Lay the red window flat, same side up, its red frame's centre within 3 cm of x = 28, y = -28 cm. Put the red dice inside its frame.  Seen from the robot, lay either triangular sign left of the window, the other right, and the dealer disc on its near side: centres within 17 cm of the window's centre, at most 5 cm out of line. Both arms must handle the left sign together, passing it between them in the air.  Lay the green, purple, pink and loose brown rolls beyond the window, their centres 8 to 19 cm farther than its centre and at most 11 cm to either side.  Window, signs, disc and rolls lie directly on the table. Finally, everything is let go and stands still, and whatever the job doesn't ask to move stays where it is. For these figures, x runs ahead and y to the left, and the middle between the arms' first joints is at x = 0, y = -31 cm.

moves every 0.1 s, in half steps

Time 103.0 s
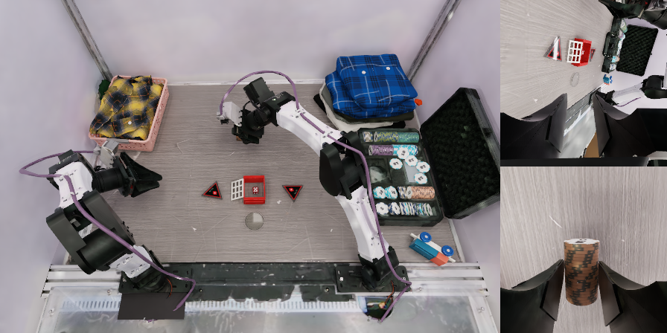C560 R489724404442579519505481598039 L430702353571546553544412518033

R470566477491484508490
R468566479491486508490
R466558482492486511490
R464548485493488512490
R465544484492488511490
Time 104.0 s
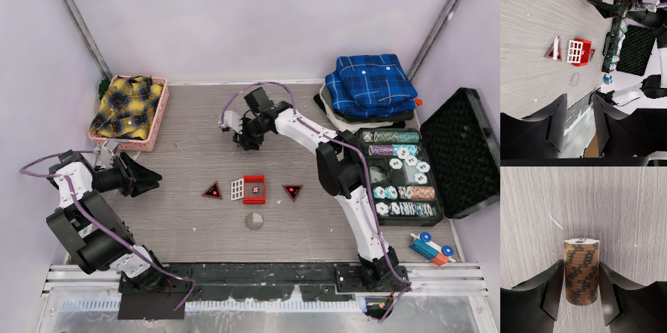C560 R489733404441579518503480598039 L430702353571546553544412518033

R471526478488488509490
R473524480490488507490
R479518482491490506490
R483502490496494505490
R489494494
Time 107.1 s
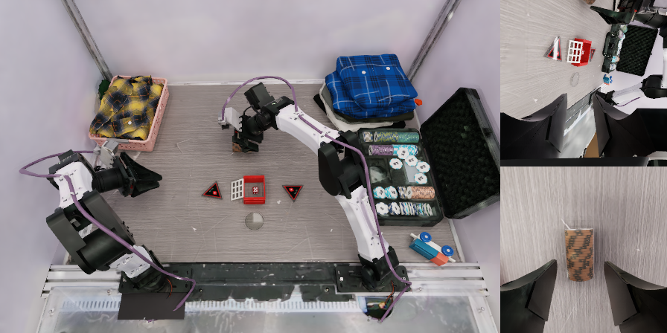C560 R488726402438577512501485599056 L430702353571546553544412518033

R554398488502498497500
R570430483499496492500
R606466482495496484500
R635484486493498480500
R674496488495498474492
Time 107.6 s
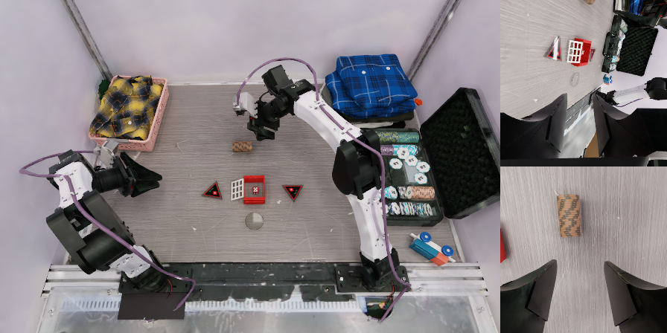C560 R504713403441579515503484599055 L430702353571546553544412518033

R698504486493500470492
R718506486494498465494
R730506487494498461500
R738510483494496458500
R741512478492496457500
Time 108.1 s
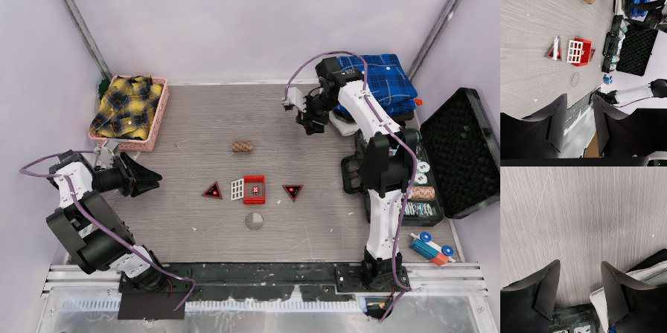C560 R546712406456588518508484598049 L430702353571546553544412518033

R734512475490494457500
R724510475488492459500
R702508474489492462500
R684504481489490464500
R656514482487490468500
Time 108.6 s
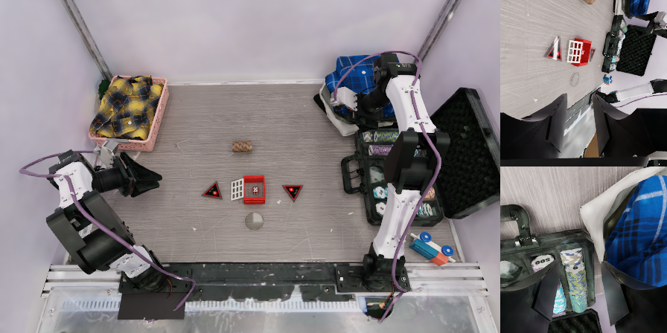C560 R587710407475595521510481598049 L430702353571546553544412518033

R634524481483490472500
R601532478481490478500
R580532477482490481500
R551526478482490487500
R534522481484492491500
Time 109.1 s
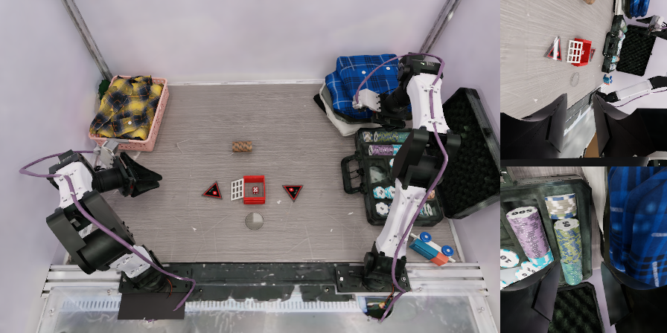C560 R605711407485597519507482598049 L430702353571546553544412518033

R517522480485492494500
R510526480484494495500
R506526479484494495500
R504526481485494496500
R504526481485494496500
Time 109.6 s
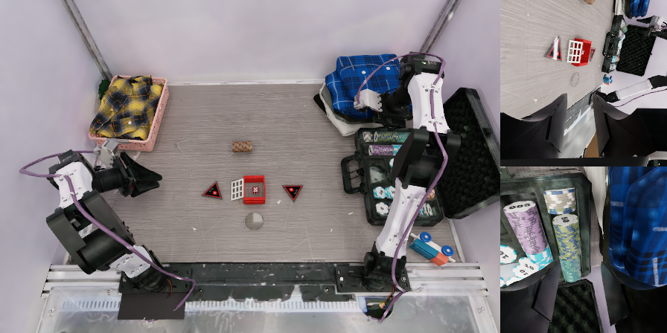C560 R606711407486597519506482598049 L430702353571546553544412518033

R504526481485494496500
R503524482487496498500
R502518487490496500500
R502506491
R499500494
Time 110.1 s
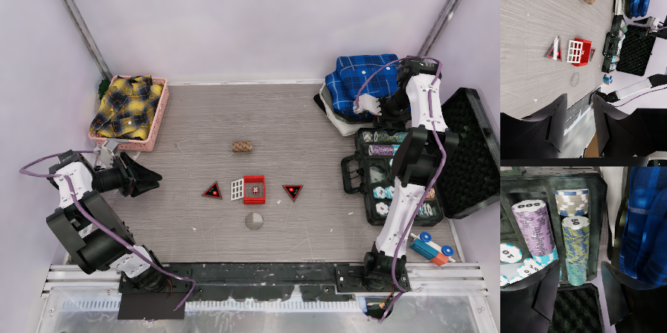C560 R606714405486598512503488599049 L430702353571546553544412518033

hold
hold
R500496503
R500496503
R500496503
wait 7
R500504500500498500500
R501508498498496499500
R504516498498492499500
R505526496496490499500
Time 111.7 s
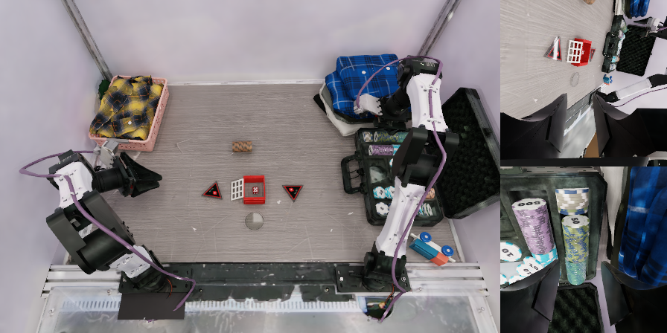C560 R607714405486598512501488599049 L430702353571546553544412518033

R505538496493490500500
R504550498491492498500
R501560498490494500500
R501566498488496499500
R500560500490498500500
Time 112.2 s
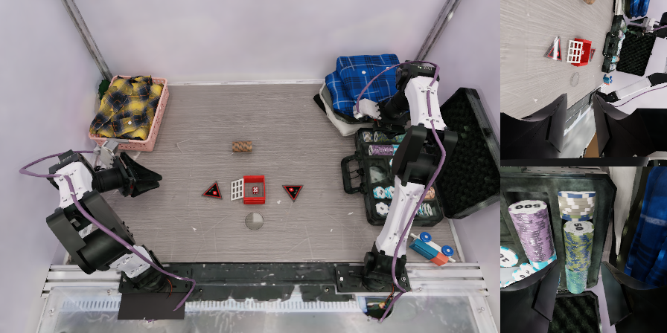C560 R607719405486599508499491600049 L430702353571546553544412518033

R502554501491498498500
R500546500492498497500
R501542498492498497500
R501536496494498498500
R504530495494498498500
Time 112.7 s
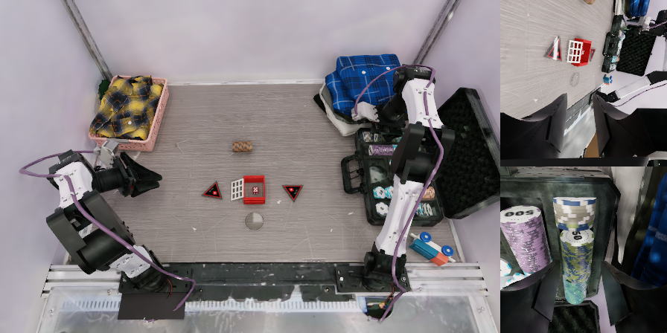C560 R608724405485599506499493600049 L430702353571546553544412518033

R502526494494498498500
R501522496494498498500
R501522496
R501520496
R501516496
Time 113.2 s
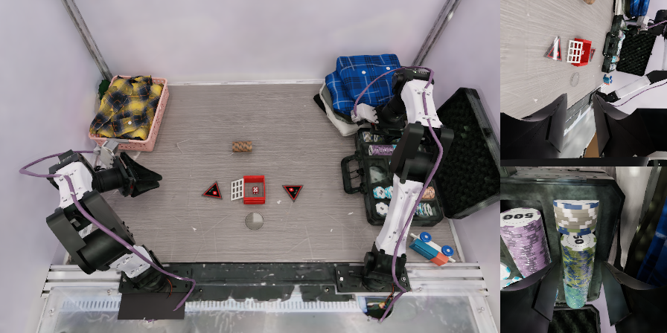C560 R608726405486599505499495600049 L430702353571546553544412518033

R501512496
R501508496
R500506497
R500504497
R500506497
R500506497
R500506497
R500506497
R500504497
R500506497
R500504497
R500504497
R500506497500500500478
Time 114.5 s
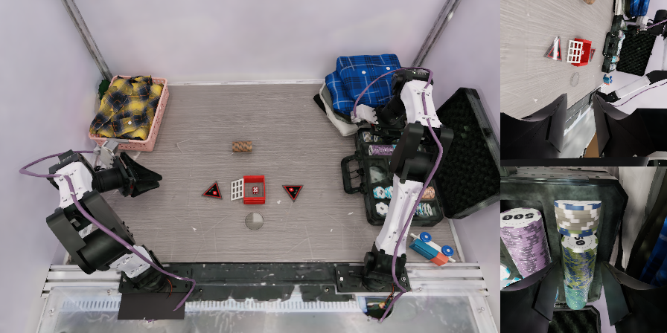C560 R608726405486599504498496600046 L430702353571546553544412518033

R500504497500500500478
R500504500500500500484
R500504503502500501489
R499504502500500500489
R499504502500500500489
R499504502
R499504502
R499504502
R499504502
R499504502
R499504502
R499504502
R499504502
R499504502
R499504502
R499504502
R499504502
R499504502
R499494502503500500490
R499482502504500501490
R499456502510500500490
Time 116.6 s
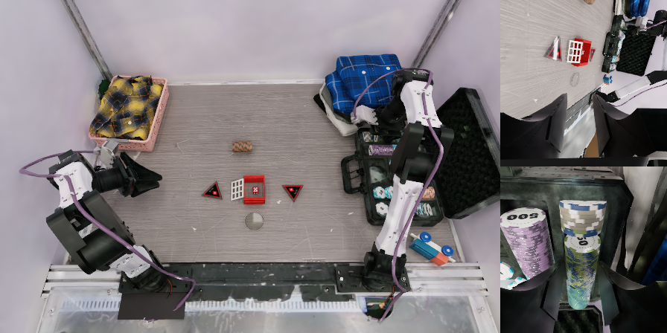C560 R608727404487599503498496600038 L430702353571546553544412518033

R499432502514500501490
R499402502522500501490
R500374503527500500490
R498352503533500500490
R496340502534500501490
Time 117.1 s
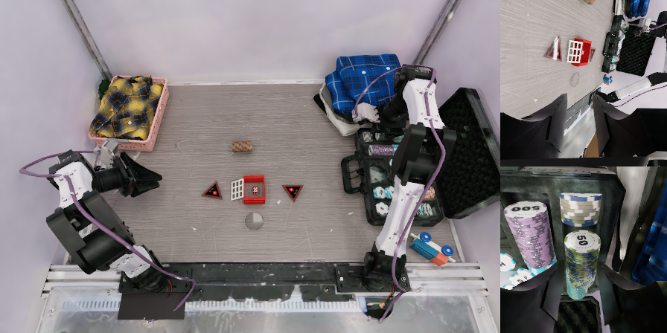C560 R608721404487599508497492600038 L430702353571546553544412518033

R493352502532500501490
R489370502529500502490
R462398497523500502490
R436416495519500504490
R395424494519502504490
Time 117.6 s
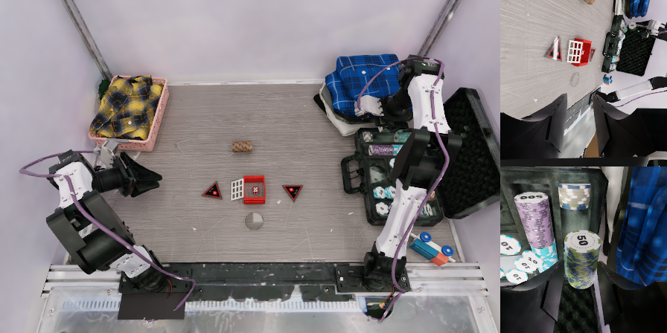C560 R605711404488598514497485599038 L430702353571546553544412518033

R358430496521502506490
R324432498522506504490
R312430502526510502490
R305430504529514502490
R303434503528516503490
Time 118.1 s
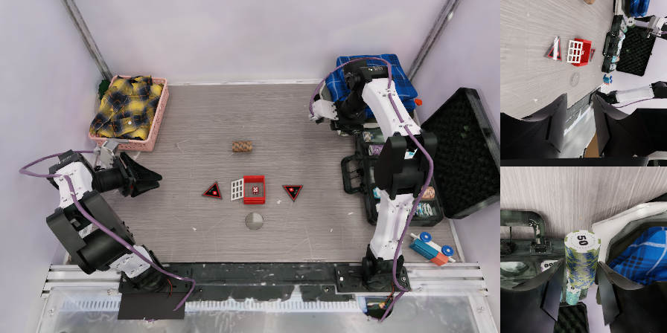C560 R569710402487598516490483598038 L430702353571546553544412518033

R308436504526520505490
R312436504526520505490
R322438511525522506490
R331448516522522504490
R356464509516522505490
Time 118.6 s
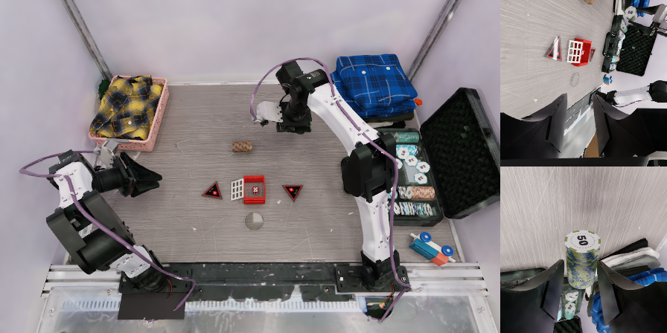C560 R529708402487596525491474596038 L430702353571546553544412518033

R379474502513520502490
R412486494510520503490
R432490497512518504490
R457502500512516504490
R471508506514514505490
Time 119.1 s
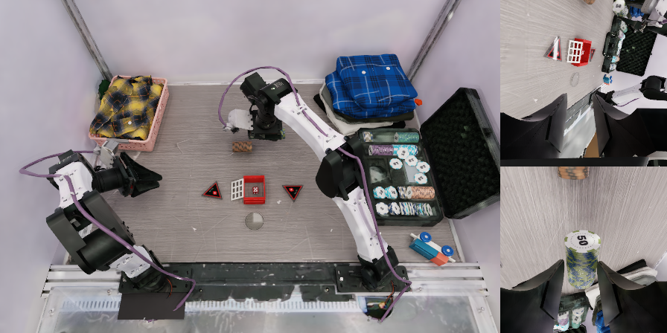C560 R512715400490596525494475597038 L430702353571546553544412518033

R480518513515512506490
R486524515517510508490
R484510521520508510490
R481494526524506515490
R476474532527506518490
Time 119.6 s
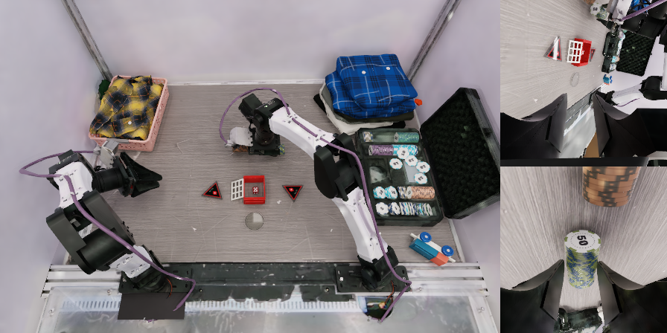C560 R514734397495598520495479598038 L430702353571546553544412518033

R475468534527506518490
R474470531525506516490
R475482526521504516490
R476486525518504513490
R478492526515504514490
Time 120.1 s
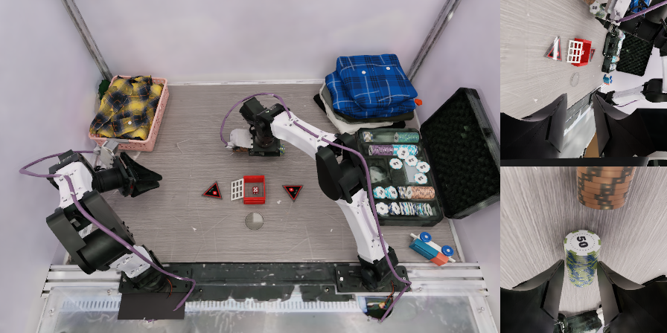C560 R514735398494596527496473596038 L430702353571546553544412518033

R478492526512504514490
R479492522510504513490
R481492518509504512490
R480492517509504512490
R481492516506504512490
